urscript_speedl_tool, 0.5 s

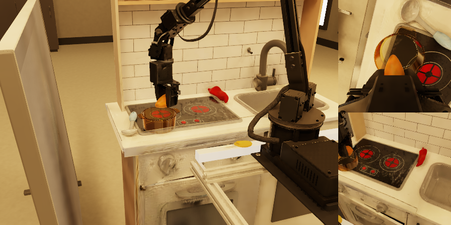R -5 296 758, 2 100 -2, -59 3 80, 27. Camera 442, 0 40 92, 100 -1 0

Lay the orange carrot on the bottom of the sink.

speedl(in_tool([-0.260, -0.033, -0.003, 0.01, 0.01, 0.74]), a=5)
rq_move(174)
